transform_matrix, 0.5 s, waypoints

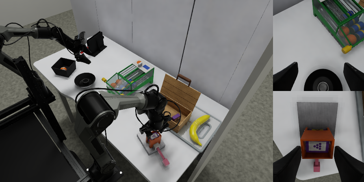R 241 -345 106, 0 1 -100, 96 -27 0, 55. L 293 212 191, 52 -38 -77, -59 -81 0, 80. Camera -122 -603 836, 48 49 -73, 72 -70 0
right matrix: 0.270 0.963 -0.002 0.241 0.963 -0.270 0.006 -0.345 0.006 -0.004 -1.000 0.106; gripper: 0.055
left matrix: 0.623 -0.587 0.517 0.293 -0.448 -0.809 -0.379 0.212 0.641 0.005 -0.767 0.191; gripper: 0.080

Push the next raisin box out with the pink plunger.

right matrix: 0.273 0.960 0.054 0.223 0.960 -0.268 -0.082 -0.411 -0.065 0.075 -0.995 0.118
left matrix: 0.624 -0.587 0.516 0.293 -0.448 -0.809 -0.380 0.212 0.640 0.006 -0.768 0.191
